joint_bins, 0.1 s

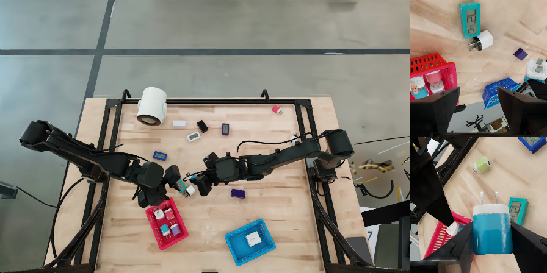R joints 8 106 63 12 7 55, -49 55 132, 1 86 -52, 64 -40 -66, 28. L joints -17 73 42 -19 0 47, -98 138 120, -19 -62 -76, 48 -74 47, 53. Camera -292 21 1027, 43 0 -91, 0 -100 0

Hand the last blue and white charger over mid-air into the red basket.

128 128 128 128 128 128 0 132 122 123 139 124 133 172
